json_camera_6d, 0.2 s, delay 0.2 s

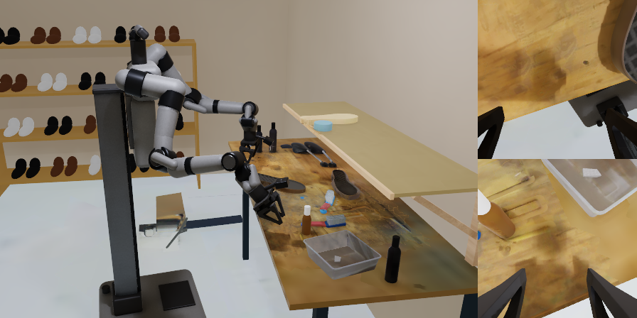R 139 196 1547, 66 74 9, -24 33 -92, 55. L 52 -5 2156, 1 94 34, -27 33 -90, 89. Base. Camera 812, 0 -94 -34
{"right": {"position": [0.139, 0.196, 1.547], "rotation": [0.710, -0.586, -0.391, -0.236, 0.325, -0.916], "gripper": 0.055}, "left": {"position": [0.052, -0.005, 2.156], "rotation": [0.962, 0.083, -0.259, -0.272, 0.334, -0.902], "gripper": 0.089}, "base": [0.000, 0.000, 0.000]}

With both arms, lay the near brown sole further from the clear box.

{"right": {"position": [0.139, 0.196, 1.547], "rotation": [0.711, -0.586, -0.390, -0.235, 0.325, -0.916], "gripper": 0.056}, "left": {"position": [0.052, -0.005, 2.156], "rotation": [0.962, 0.084, -0.259, -0.272, 0.335, -0.902], "gripper": 0.089}, "base": [-0.003, 0.019, -0.004]}
